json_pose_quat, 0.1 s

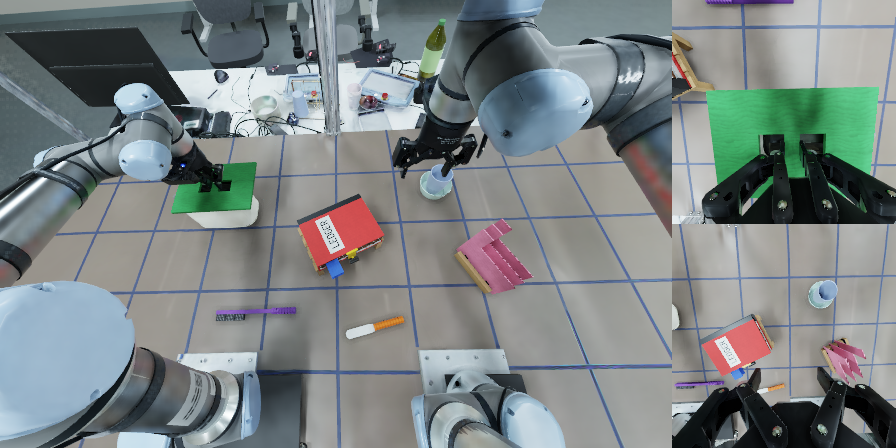R 498 -215 373, -1 -1 -100, -1 -100 1, 87. L 618 382 199, 1 0 -100, -3 100 0, 24. Camera 181 -34 810, 42 3 -91, -2 -100 -5
{"right": {"position": [0.498, -0.215, 0.373], "rotation": [0.005, 1.000, -0.005, -0.004], "gripper": 0.087}, "left": {"position": [0.618, 0.382, 0.199], "rotation": [0.003, -0.013, 1.000, 0.000], "gripper": 0.024}}

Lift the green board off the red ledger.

{"right": {"gripper": 0.088}, "left": {"position": [0.616, 0.418, 0.192], "rotation": [0.002, -0.003, 1.000, 0.000], "gripper": 0.000}}
